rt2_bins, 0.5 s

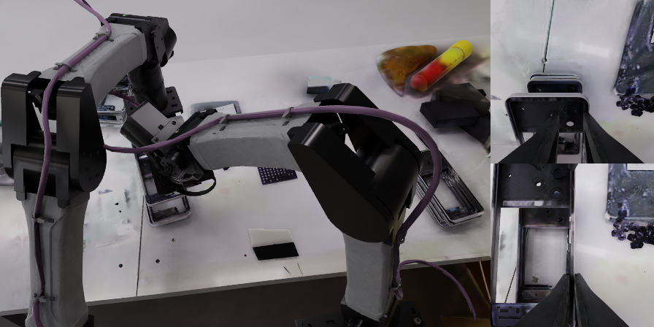R 320 52 88, 49 10 -87, 21 -98 1, 4. L 423 90 100, 3 2 -100, 22 -98 -1, 21. Camera -123 -8 706, 59 -9 -81, -14 -99 0

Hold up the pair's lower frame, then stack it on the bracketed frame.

0 128 127 115 128 128 128 255 128 128 128 128 128 128 193
